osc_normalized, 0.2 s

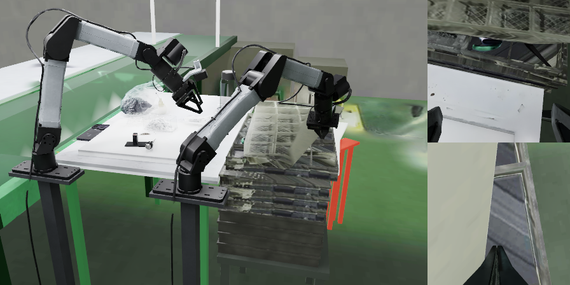R 455 -574 52, 42 -8 -90, -12 -99 3, 2. L 286 -167 182, 20 -68 -71, -96 -29 0, 98. Camera -901 -545 552, 89 25 -37, 27 -96 1

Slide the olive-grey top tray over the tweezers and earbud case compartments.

[0.004, 0.006, -0.002, 0.000, 0.000, -0.005, 0.96, 0.000, 0.000, 0.000, 0.000, 0.000, 0.000, -1.00]
